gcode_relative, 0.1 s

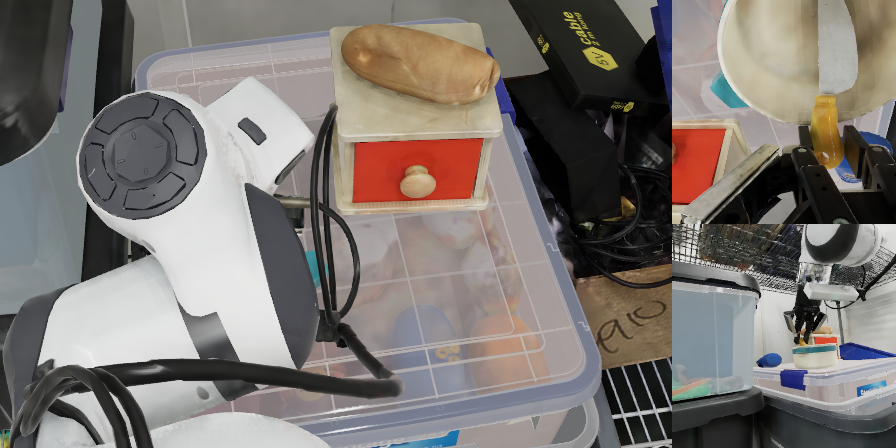R 697 49 337, 53 -8 -84, 10 99 -3, 26. Camera 147 4 1030, 62 -5 -79, -8 -100 0

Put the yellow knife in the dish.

G91 G1 X0.2 Y0.2 Z0.5 A-0.3 B0.1 C0.0 S5.0
